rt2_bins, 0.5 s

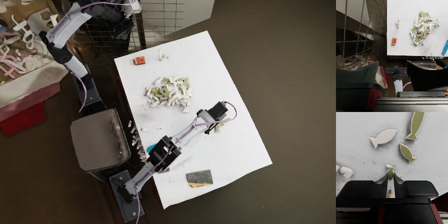R 478 -156 21, 26 8 -96, 30 -95 0, 16. L 272 349 323, 48 -1 -88, -3 -100 0, 87. Camera 175 -382 1405, 12 26 -96, 92 -40 0

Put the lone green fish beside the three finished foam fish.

0 128 128 128 128 129 128 127 131 120 123 128 128 118 117
